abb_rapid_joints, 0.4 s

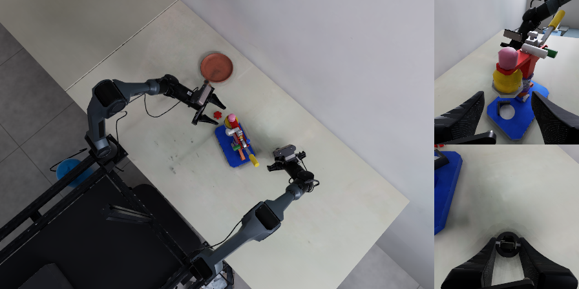R joints -4 143 -102 56 55 -107, 520 -192 16, 26 66 -71, 93 -36 1, 31. L joints -6 115 -63 86 -55 -49, 415 71 157, 35 -86 -37, -93 -37 0, 66. Camera 105 -255 1337, 18 20 -96, 73 -68 0
T_ROB_R: MoveAbsJ [-4.2,142.8,-101.6,56.2,54.7,-107.2], vmax, fine, tool0;
T_ROB_R: g_MoveTo 31.2;
T_ROB_L: MoveAbsJ [-6.3,115.4,-63.4,86.0,-55.4,-49.2], vmax, fine, tool0;
T_ROB_L: g_MoveTo 65.7;

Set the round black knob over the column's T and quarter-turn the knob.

T_ROB_R: MoveAbsJ [-4.3,138.5,-102.0,53.5,57.6,-102.5], vmax, fine, tool0;
T_ROB_R: g_MoveTo 0.0;
